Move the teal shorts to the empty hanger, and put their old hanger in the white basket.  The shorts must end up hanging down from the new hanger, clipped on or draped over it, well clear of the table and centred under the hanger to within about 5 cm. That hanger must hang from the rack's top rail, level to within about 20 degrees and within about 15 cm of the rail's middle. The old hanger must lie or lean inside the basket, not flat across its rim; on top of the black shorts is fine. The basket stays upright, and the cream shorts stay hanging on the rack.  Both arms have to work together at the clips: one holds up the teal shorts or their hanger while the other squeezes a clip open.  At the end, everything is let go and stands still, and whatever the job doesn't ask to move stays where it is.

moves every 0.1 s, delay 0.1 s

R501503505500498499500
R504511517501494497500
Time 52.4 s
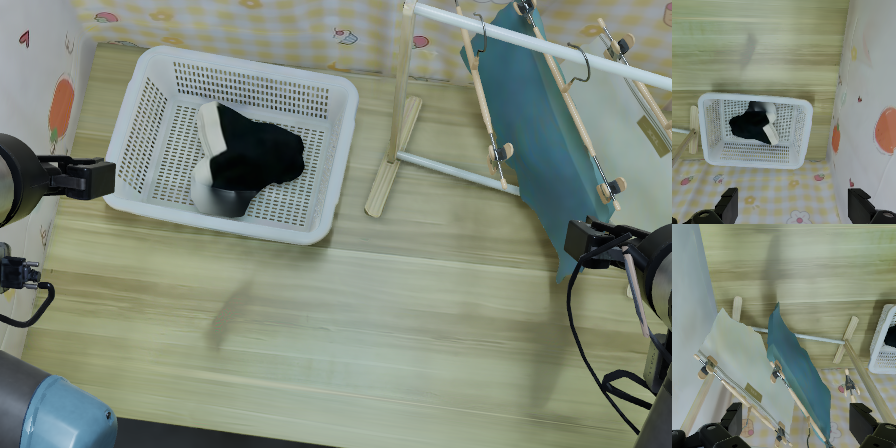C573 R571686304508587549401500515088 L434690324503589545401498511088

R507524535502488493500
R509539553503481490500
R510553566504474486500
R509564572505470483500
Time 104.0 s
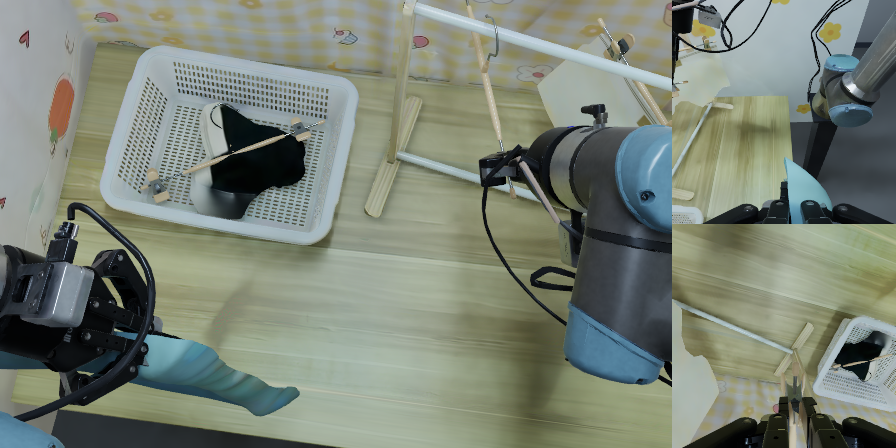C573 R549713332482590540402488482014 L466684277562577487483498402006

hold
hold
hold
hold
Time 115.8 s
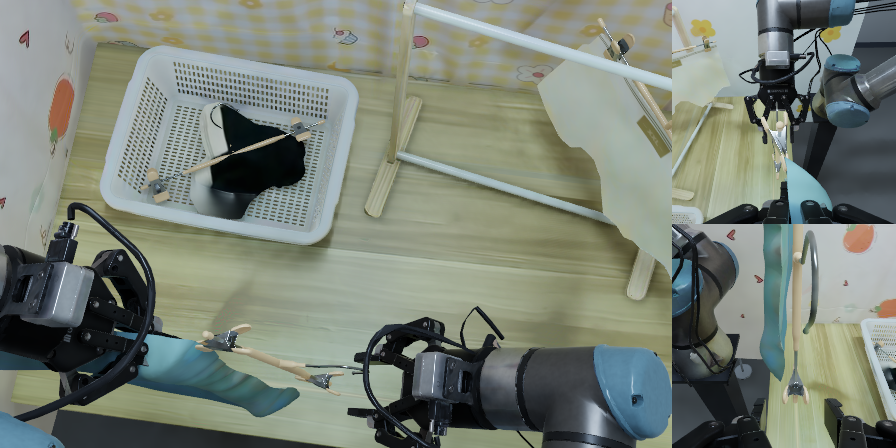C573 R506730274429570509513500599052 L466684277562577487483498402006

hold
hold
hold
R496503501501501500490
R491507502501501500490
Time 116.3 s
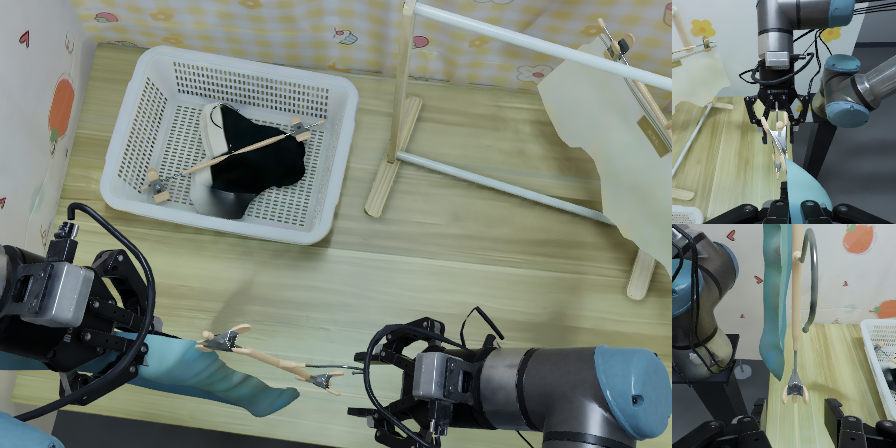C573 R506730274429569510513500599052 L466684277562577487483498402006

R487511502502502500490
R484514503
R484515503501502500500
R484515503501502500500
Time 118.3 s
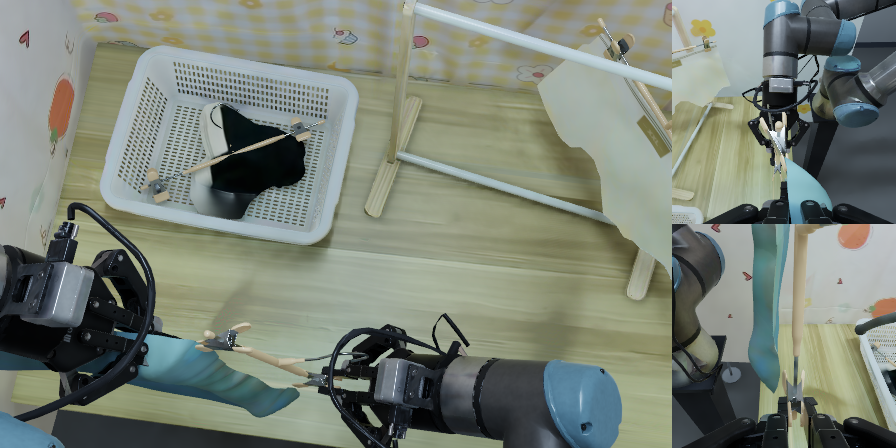C573 R499738276430569515518497598016 L466684277562577487483498402006

R507495499500500497490
R507495499500500497490
R507496500
R506496500500500498490
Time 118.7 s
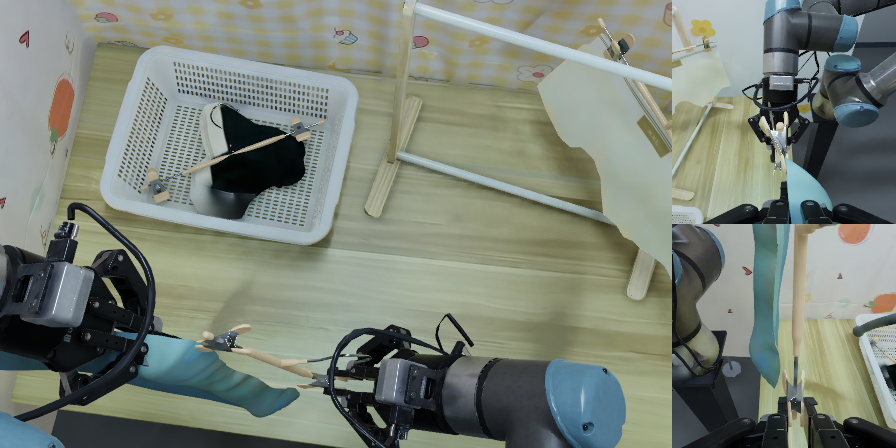C573 R500737275432571515518497598016 L466684277562577487483498402006

R504497501
R503498501
R501498500499499499490
R501499498498498500490
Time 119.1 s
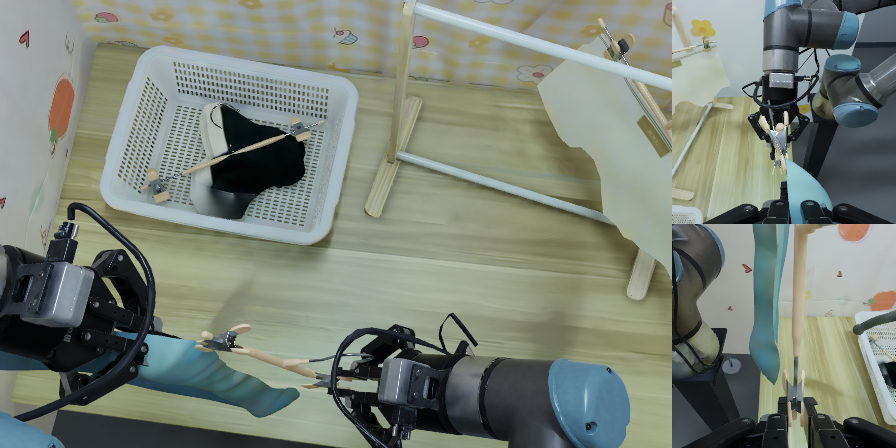C573 R501737275433572515518496598016 L466684277562577487483498402006

R500499497497498500490
R500499496497497500490
R500499496497497500490
R500499496497497500490
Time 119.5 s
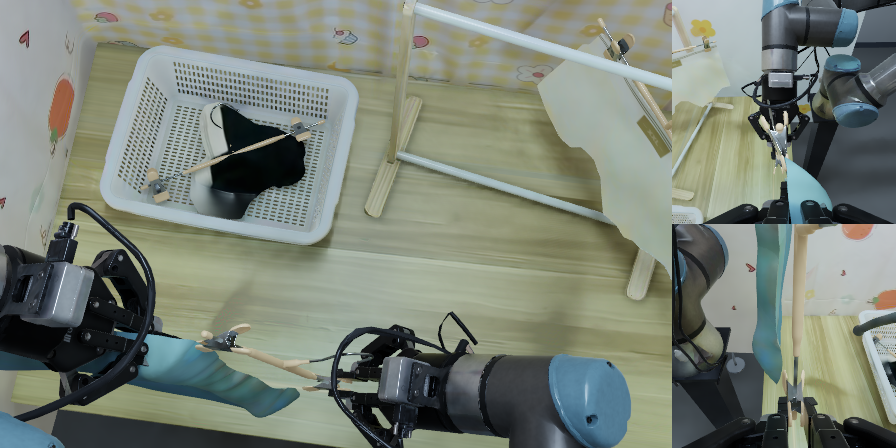C573 R501736275433573512516498599016 L466684277562577487483498402006

R500499496497497500490
R500500496497498501490
R499500496497498501490
R499500496496498501490
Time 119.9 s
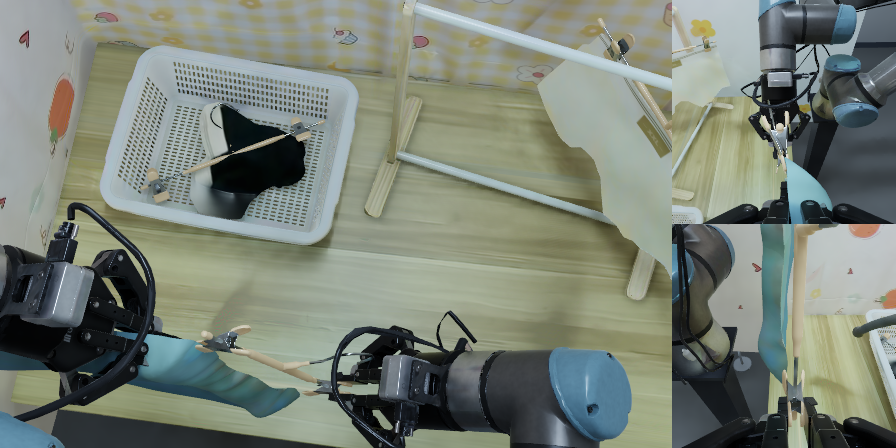C573 R501736274432573509514501599016 L466684277562577487483498402006

R499499496496497501490
R500499497497498500490
R500499498
hold
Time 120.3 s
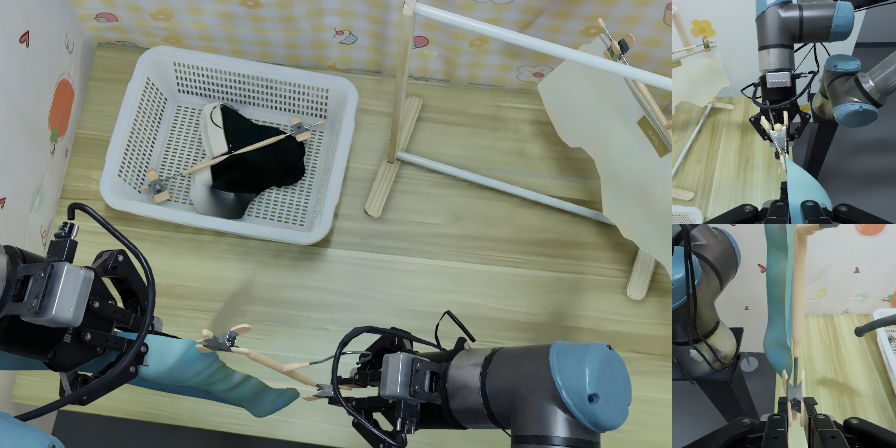C573 R501736273432573505512504599016 L466684277562577487483498402006

hold
hold
hold
hold
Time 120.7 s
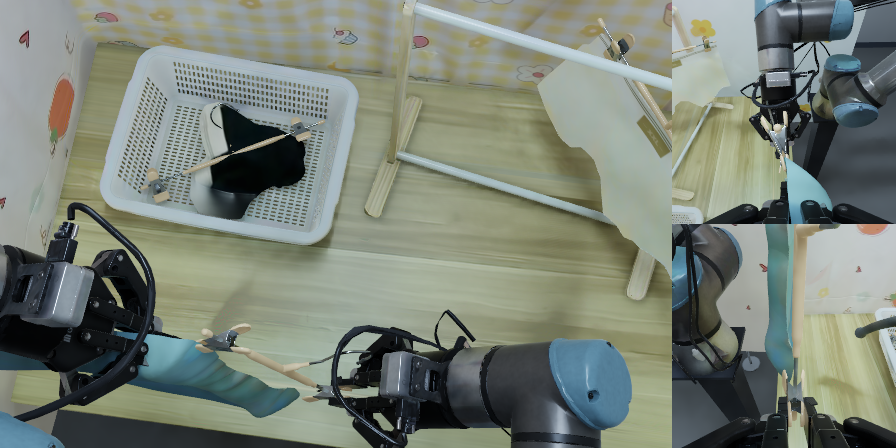C573 R501736272432573505511504599016 L466684277562577487483498402006

R494503500500500503490
R489505500500500506490
R484507500500500509490
R481509500500500510490
R481509500500501510490
R481509500500501509490
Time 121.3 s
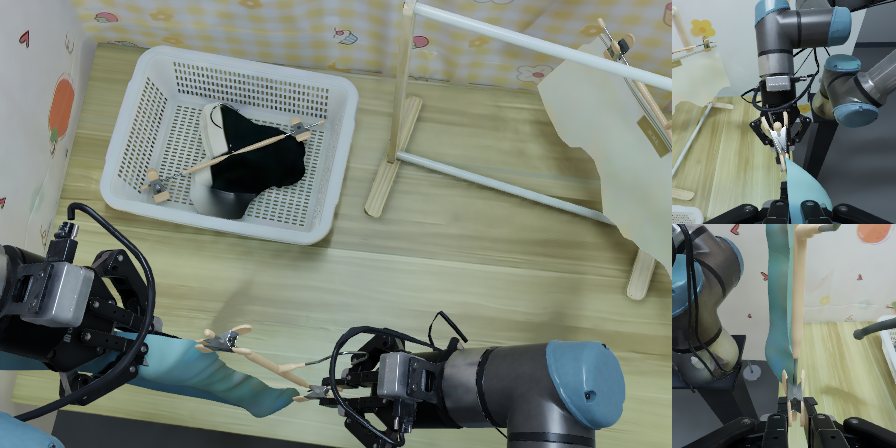C573 R498737272428569504511505599016 L466684277562577487483498402006

R483508500500501508490
R487506500500501506490
R491505500500500504490
R495503500
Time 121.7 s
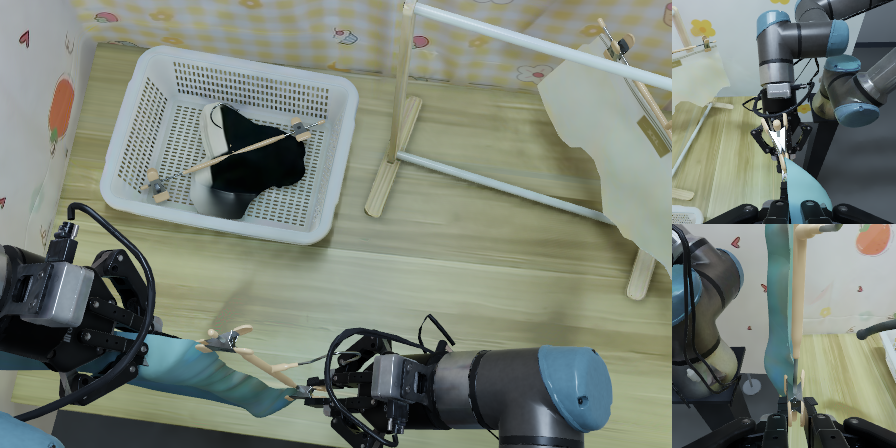C573 R494739273423564505511505599016 L466684277562577487483498402006

R498502500
R499501499500500501540
R500501499500500501540
R500501499500500500540
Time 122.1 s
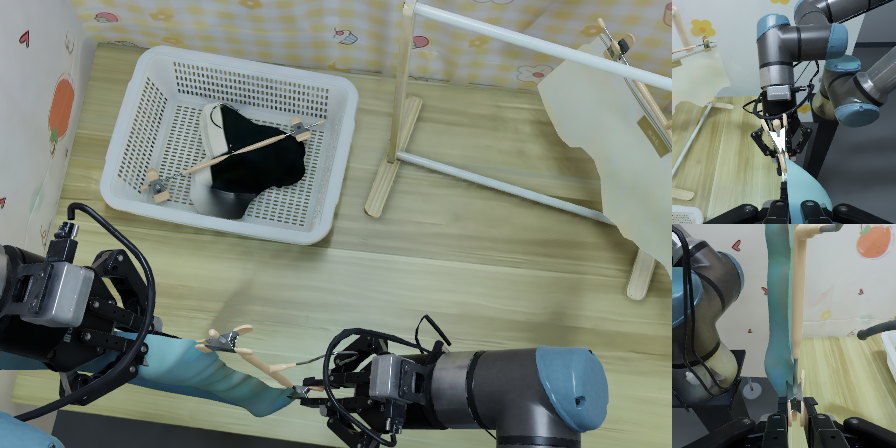C573 R493740273422563505511506599016 L466684277562577487483498402006

R500500500500501500540
R500500500500501500532
R500500500500500500516
R505496500
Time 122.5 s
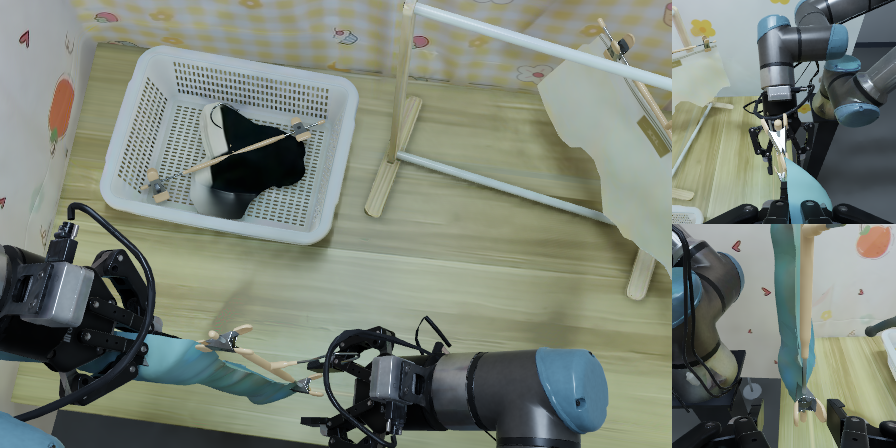C573 R493740272422562505511506599056 L466684277562577487483498402006

R510492500
R514489500
R517486500
R518485499
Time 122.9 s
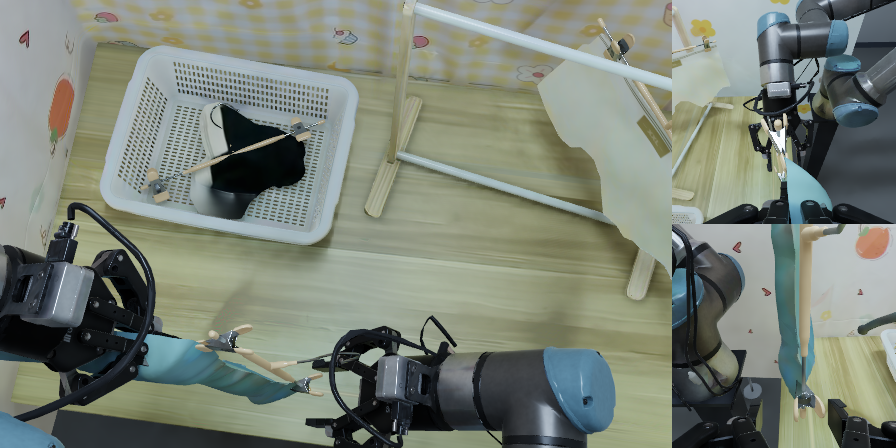C573 R495739272422562505511506599058 L466684277562577487483498402006

R516486499
R512490499
R507493500
R504496500
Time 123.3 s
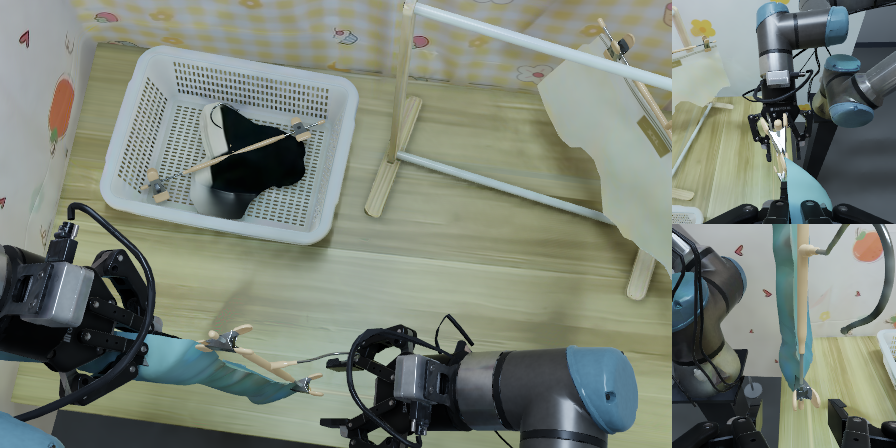C573 R499736272422562505511506599058 L466684277562577487483498402006

R502498500
hold
hold
hold
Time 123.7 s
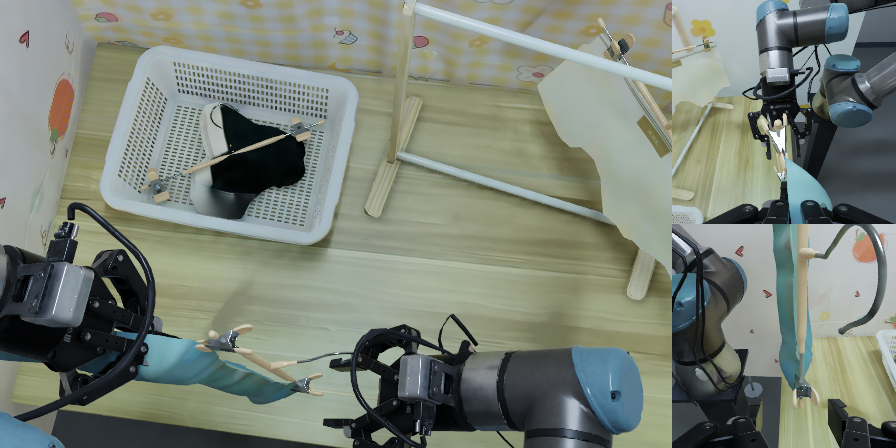C573 R499735272422562505511506599058 L466684277562577487483498402006

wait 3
R504493503500501498500
R514476510499502494500
R527451515498503489500
R540426517497504483500
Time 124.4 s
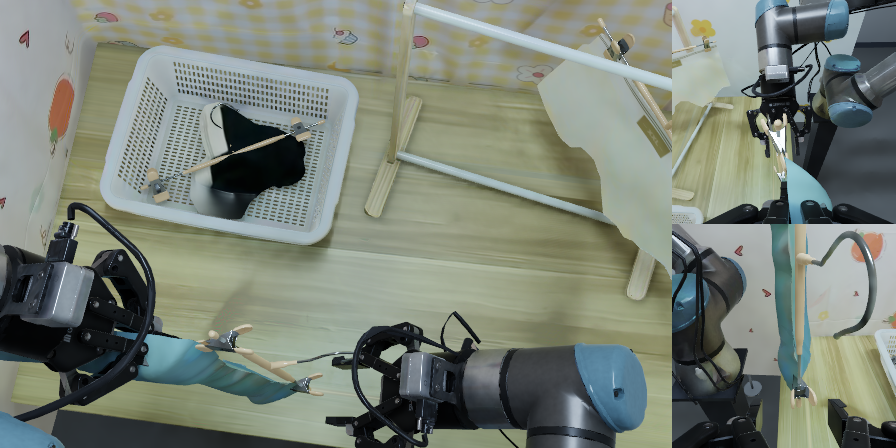C573 R501733273423564505511506599058 L466684277562577487483498402006

R548409512497505480500
R549405504496505479500
R541419497497504482500
R528443495498503488500
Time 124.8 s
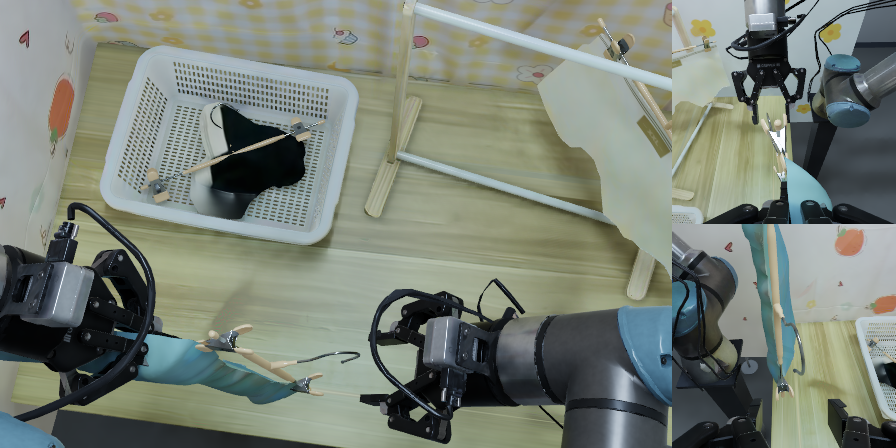C573 R511714276434575506516506599058 L466684277562577487483498402006

R517465495498502493500
R509482497499501496500
R504491498
R502496499
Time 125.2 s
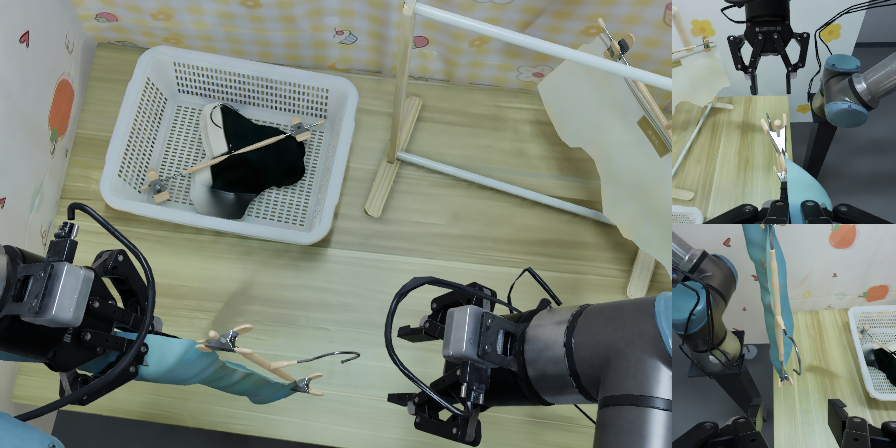C573 R516703275440580506518506598058 L466684277562577487483498402006

hold
hold
hold
hold
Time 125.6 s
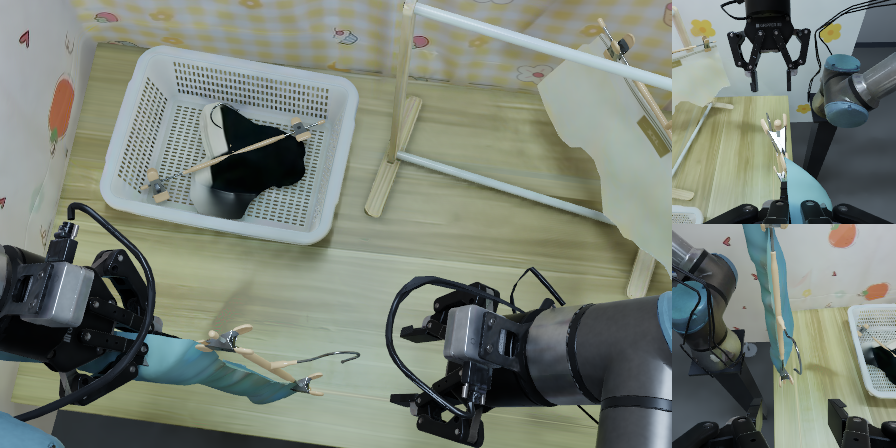C573 R517702275441580506518506598058 L466684277562577487483498402006

hold
R482489504501496505500
R442464510501486516500
R402439512501478526500
R410444511501479524500
R410446507500480523500
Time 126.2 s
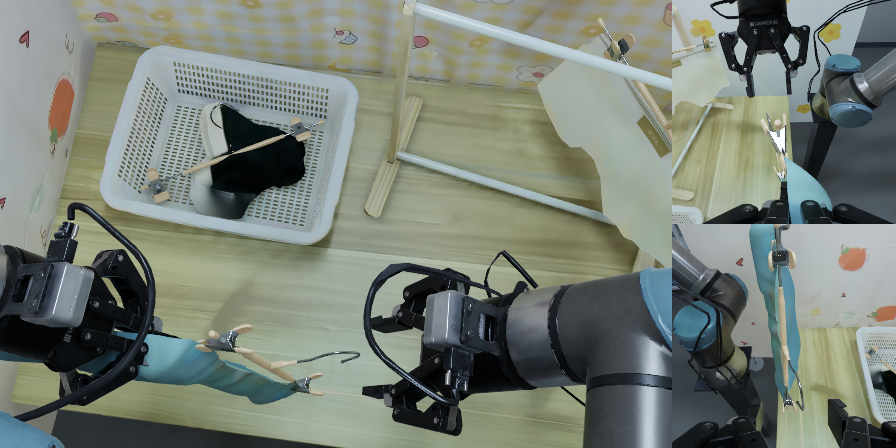C573 R506695277433574501509507599058 L466684277562577487483498402006

R438463503500486516500
R460476501500491510500
R478486500500495506500
R489493500500498503500
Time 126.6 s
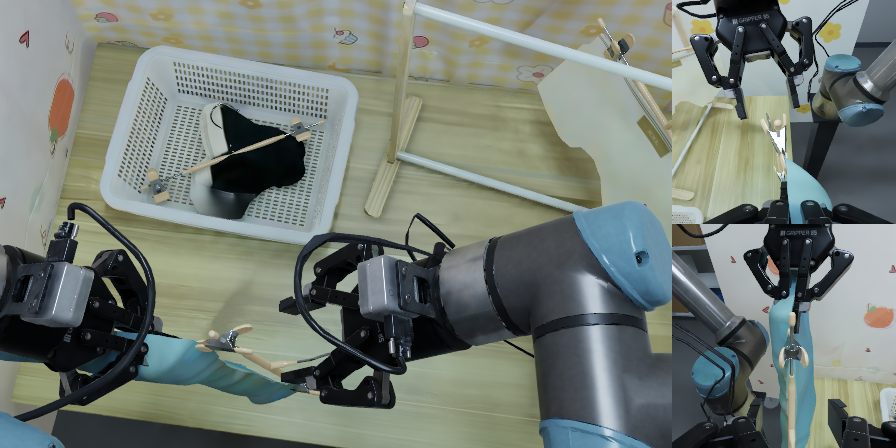C573 R489685278423563491495508600058 L466684277562577487483498402006

R495496500
R497498500
hold
hold
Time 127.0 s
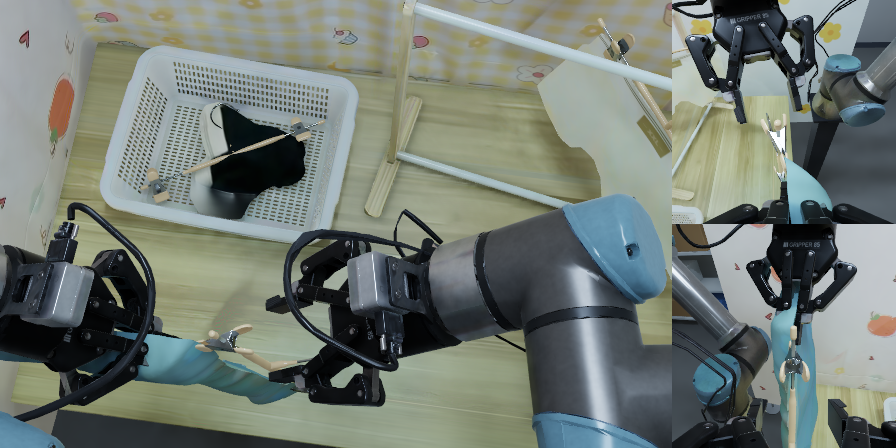C573 R487684278422561490493508599058 L466684277562577487483498402006

hold
hold
hold
R495506500
R482517499
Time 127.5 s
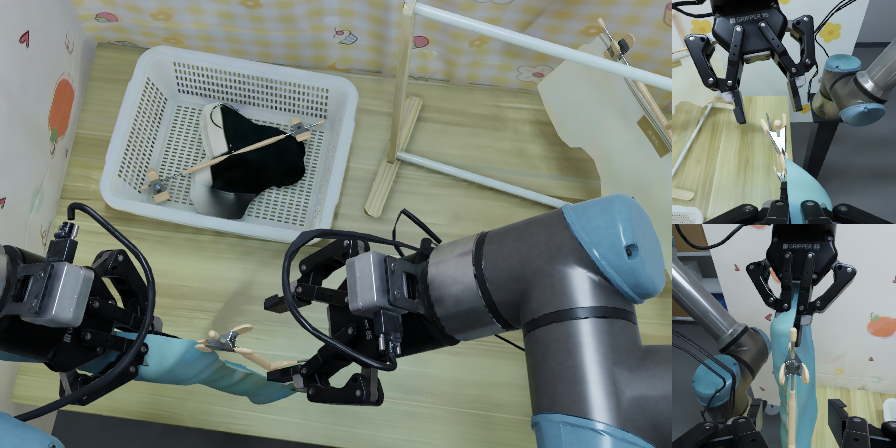C573 R487684279422561490493507599058 L466684277562577487483498402006

R468528496
R464531494
R471525494
R480516495
